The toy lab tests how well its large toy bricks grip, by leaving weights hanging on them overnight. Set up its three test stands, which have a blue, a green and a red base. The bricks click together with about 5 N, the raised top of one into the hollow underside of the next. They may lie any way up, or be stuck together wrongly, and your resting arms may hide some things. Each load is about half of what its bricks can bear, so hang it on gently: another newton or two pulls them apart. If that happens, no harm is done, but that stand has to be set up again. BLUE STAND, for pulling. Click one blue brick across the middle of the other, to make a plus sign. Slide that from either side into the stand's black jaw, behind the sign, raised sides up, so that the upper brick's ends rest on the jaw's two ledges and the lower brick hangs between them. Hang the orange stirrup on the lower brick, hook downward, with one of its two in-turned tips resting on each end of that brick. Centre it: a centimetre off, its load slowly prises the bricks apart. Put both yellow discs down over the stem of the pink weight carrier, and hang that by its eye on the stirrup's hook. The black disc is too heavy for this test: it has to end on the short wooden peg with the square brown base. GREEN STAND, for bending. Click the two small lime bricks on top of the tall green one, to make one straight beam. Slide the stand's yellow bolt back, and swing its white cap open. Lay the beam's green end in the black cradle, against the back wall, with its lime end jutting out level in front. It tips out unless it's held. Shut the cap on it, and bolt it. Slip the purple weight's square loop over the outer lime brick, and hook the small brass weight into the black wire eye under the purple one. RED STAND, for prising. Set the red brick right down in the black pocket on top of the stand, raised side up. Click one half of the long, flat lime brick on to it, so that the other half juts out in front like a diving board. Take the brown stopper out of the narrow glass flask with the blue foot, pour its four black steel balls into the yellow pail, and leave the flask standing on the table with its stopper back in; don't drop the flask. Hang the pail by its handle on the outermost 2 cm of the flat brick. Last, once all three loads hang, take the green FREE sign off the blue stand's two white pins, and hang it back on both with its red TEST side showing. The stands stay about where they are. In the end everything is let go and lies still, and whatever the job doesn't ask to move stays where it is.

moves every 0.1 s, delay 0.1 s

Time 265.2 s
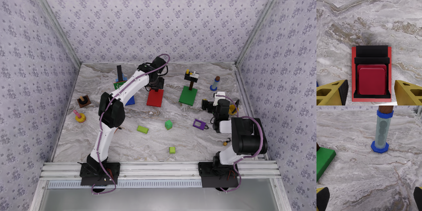C560 R582722391511538592599496490093 L492706408512592537598496480051

L497472468497505502500
L498488462494507505500
L499496455492510506500
L499500450491513507500
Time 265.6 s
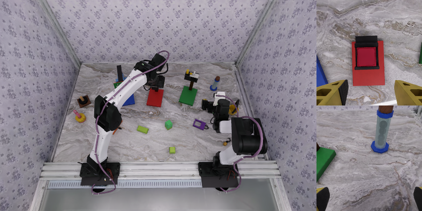C560 R582722391511538592599496490093 L493697399514592537597495475051

L499498448492515507500
L498494448493516506500
L496493448494516506500
L495494449494516506500
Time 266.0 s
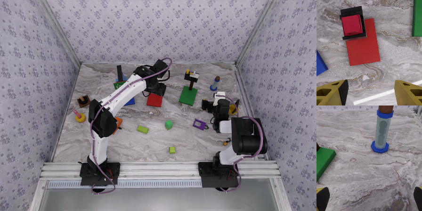C560 R582722391511538592599496490093 L494694385516594530592497461051

L493497449493516506500
L491500449493517506500
L489502448493517506500
L488502447493517506500
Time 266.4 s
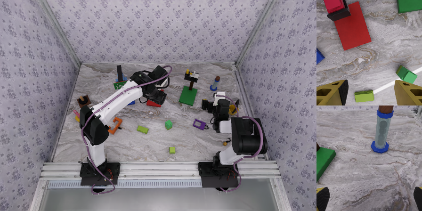C560 R582722391511538592599496490093 L493691373518595526586498449051

L487502448494517506500
L485503449494517506500
L483506451494517507500
L482507452493517507500
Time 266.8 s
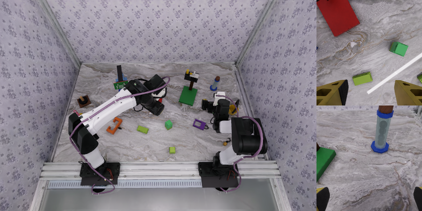C560 R582722391511538592599496490093 L490689357520596520575498434051

L480509453493517507500
L479510453493517507500
L478512458493517507500
L478514462493518507500
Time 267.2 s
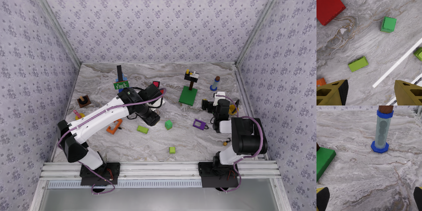C560 R582722391511538592599496490093 L486689344520597514564498423051

L482516475495517505500
L485517485496517504500
L488518490496518503500
L490518492496519503500
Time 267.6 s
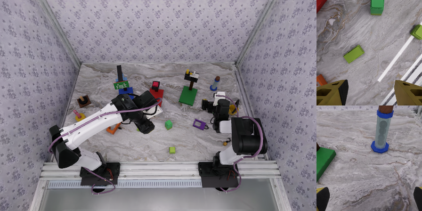C560 R582722391511538592599496490093 L481692339519598509552497415051

L490519496496519502500
L491519498496520501500
L494520500495515503500
L499521500494510504500
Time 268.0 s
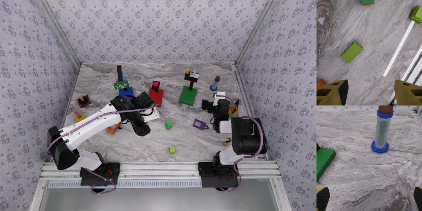C560 R582722391511538592599496490093 L478698338518598502536495407051

L498522502494512503500
L495527504492515503500
L491532508492518502500
L491533510492521501500
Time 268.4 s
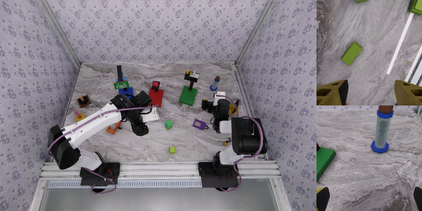C560 R582722391511538592599496490093 L477702340518598498526493404051

L492532510492522499500
L493529511493522497500
L493528510493522496500
L493527508493521495500
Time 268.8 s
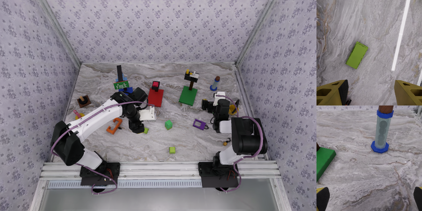C560 R582722391511538592599496490093 L474708346519598492508490401051

L492527507494520494500
L491527506494520494500
L491526506494519493500
L491526506495519492500
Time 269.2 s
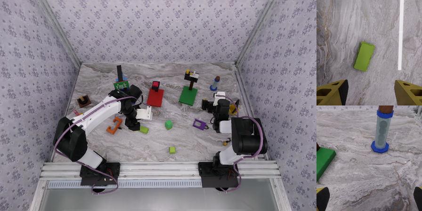C560 R582722391511538592599496490093 L471713351523597488491490401051

L491527504495518492500
L491527503495518491500
L495519499496514493500
L498511496496509495500
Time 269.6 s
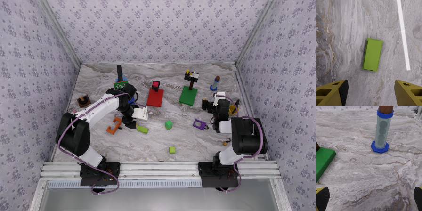C560 R582722391511538592599496490093 L469718355528595487478493403051

L499511494496508495500
L497516496496508494500
L496514495495507495500
L497510494495505496500
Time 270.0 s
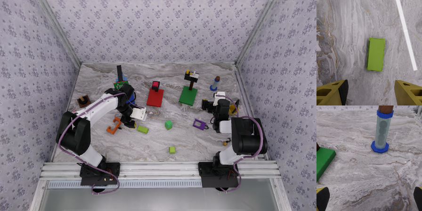C560 R582722391511538592599496490093 L469719357531594487470497405051

L500512494494504497500
L500517493494503497500
L502515491494503497500
L504512488494504498500
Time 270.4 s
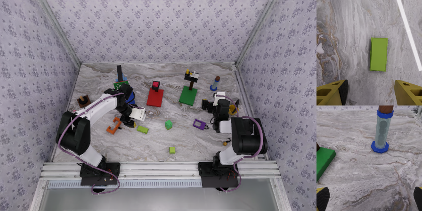C560 R582722391511538592599496490093 L469720357534593489467500406051

L505511489493503498500
L505514488493502499500
L505516488492501499500
L505518486492501499500
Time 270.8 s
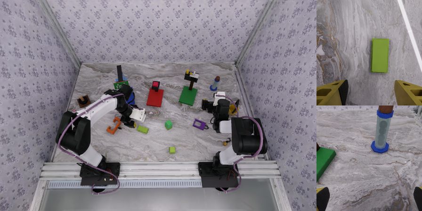C560 R582722391511538592599496490093 L470721358535593489466502406051

L505517487492501499500
L504516488491500500500
L503513489491500500500
L502512489491500500500
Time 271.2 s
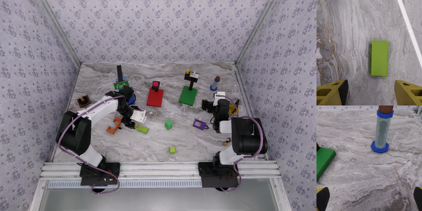C560 R582722391511538592599496490093 L471722357535593490464503407051

L502512488491500500500
L501512488490500500500
L501512488490500500500
L501512488490500501500
L501512488490500501500
L501512488491500501500
L501511488491500501500
L501511488491500501500
L500511488491499501500
L500511489491499501500
L500511488491499501500
L500511488491499501500
L500511488491499501500
L500511489491499501500
L500511489491499501500
L500510489491500500500
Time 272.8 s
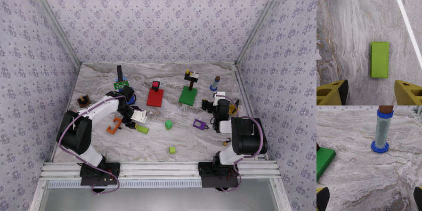C560 R582722391511538592599496490093 L471723357535593489465502407051

L500509489492500500500
L500509489492500500500
L500509490493500501500
L499509490493500501500
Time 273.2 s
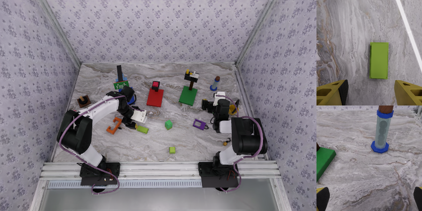C560 R582722391511538592599496490093 L471723357536593488464502407051

L499509490493500501500
L499509490493500501500
L499509490493500501500
L499509490493500501500
L499507490493500501500
L500504492495500500500
L500501494496500500500
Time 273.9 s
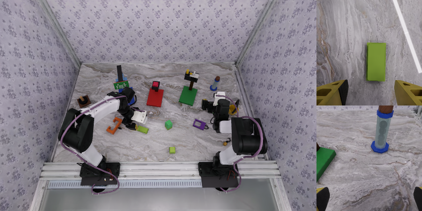C560 R582722391511538592599496490093 L471725356535592485464499407051

L499501494497500500500
L499501495497500501500
L499501495497500501500
L499500495
L498500495
L498500495
L498500495
L498500495
L498500495
L498500496
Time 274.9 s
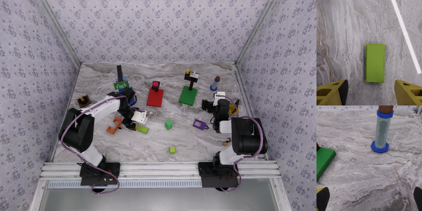C560 R582722391511538592599496490093 L471725355535592484464498407051

L499500497
L499500498
hold
hold
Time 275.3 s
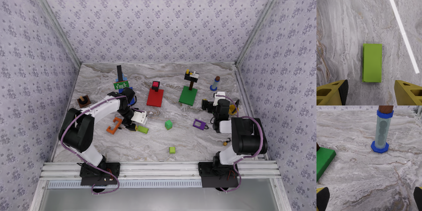C560 R582722391511538592599496490093 L471726354535592483464496407051

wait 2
L504505498
L508509497499500499500
L510512497
L509510501501501498500
L510507505503500497500
L510506507504500497500
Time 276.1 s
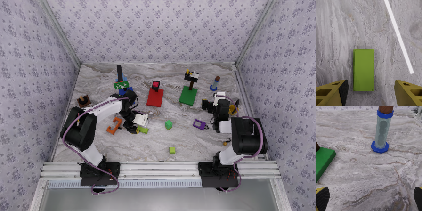C560 R582722391511538592599496490093 L473729351534592478464492407051

L510507505504501497500
L510508505503501497500
L510508506503500497500
L510506506504500497500
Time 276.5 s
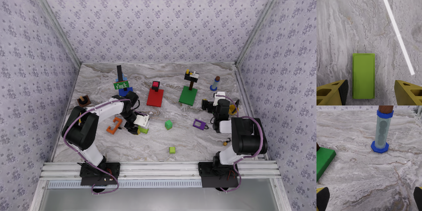C560 R582722391511538592599496490093 L474731351534591478463492408051

L508503507504500497500
L506501507504500498500
L505500508504500498500
L505500508504500498500
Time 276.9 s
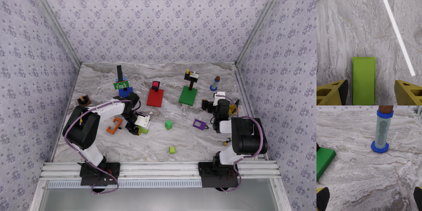C560 R582722391511538592599496490093 L475732350535591478463492408051

L505500508504500498500
L505500507504500498500
L505500507504500498500
L505500507504500498500
L504501507503500498500
L504501507503500498500
L504500506503500498500
L503500505503500499500
L503500505
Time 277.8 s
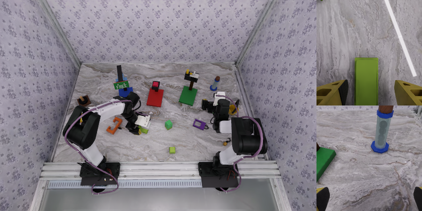C560 R582722391511538592599496490093 L476732351536591479463493407051

L503500505
L502500505
L502500505
L502500505
L502500505
L502500505
L502500504
L501500503
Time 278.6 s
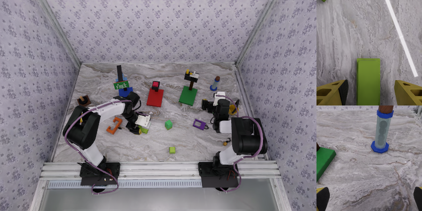C560 R582722391511538592599496490093 L476732352536591480463495407051

hold
hold
hold
L502505499
L504509499
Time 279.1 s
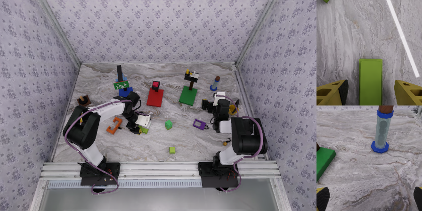C560 R582722391511538592599496490093 L477732352537591481463495407051

L505511498
L503509500
L503507501
L503507502
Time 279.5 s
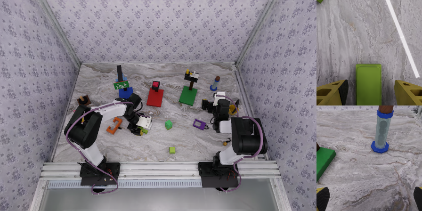C560 R582722391511538592599496490093 L478735351537591480462495408051

L504509501
L503510500
L503508500
L501505501
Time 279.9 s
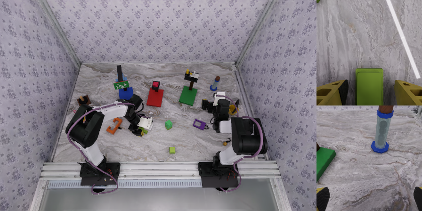C560 R582722391511538592599496490093 L479737351537591480462495407051

L501503502
L500502502500500500468
L499502501500500500468
L499502501500500500484
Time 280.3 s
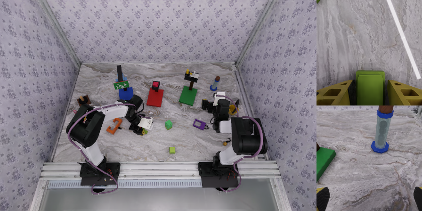C560 R582722391511538592599496490093 L479737351537591481462495407031

L499502501500500500490
L499502501500500500490
L499502501500500500490
L499502501
L499502501
L499502500
hold
L499502499
L499502499
L499502499
L499502499
L499502499
L499502499
L499502499
L501493502501500499490
L502484504502500499490
L502473503
L503463502
L501457504503499501490
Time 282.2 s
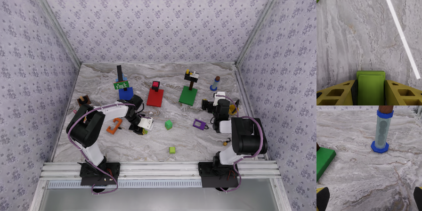C560 R582722391511538592599496490093 L479737351536591479463494407031

L499453508505498504490
L500454508505494505490
L501456506503491507490
L504457503502488508490
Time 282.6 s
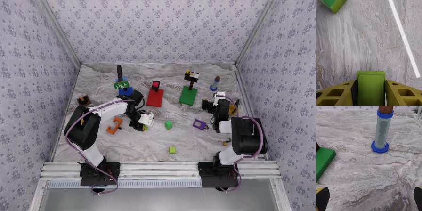C560 R582722391511538592599496490093 L480728353535592483466495406031

L505455504501485508490
L506453504502483508490
L505451504502481507490
L504450502503480507490
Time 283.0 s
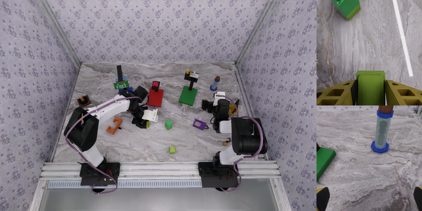C560 R582722391511538592599496490093 L484719354530594485478492403031

L503450501503480507490
L501450500504479506490
L500449499504479505490
L499448498505478505490
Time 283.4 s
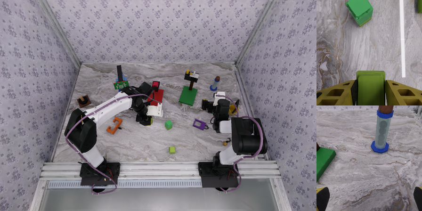C560 R582722391511538592599496490093 L487710354526596490495491401031

L499445498505477504490
L501448500505475505490
L500453502504472506490
L500455506505470505490
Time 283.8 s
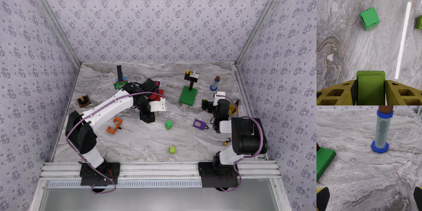C560 R582722391511538592599496490093 L490699354524597497516493401031

L499458510505469505490
L499466517505468504490
L500470523505468503490
L497478527505472503490
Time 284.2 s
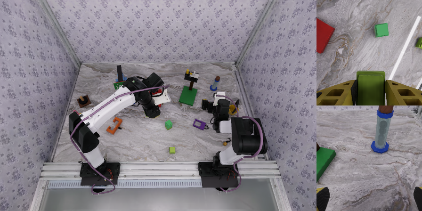C560 R582722391511538592599496490093 L493689357522597505542495409031

L495482529506475502490
L492485530506478502490
L492485531506479501490
L494485537508480499490
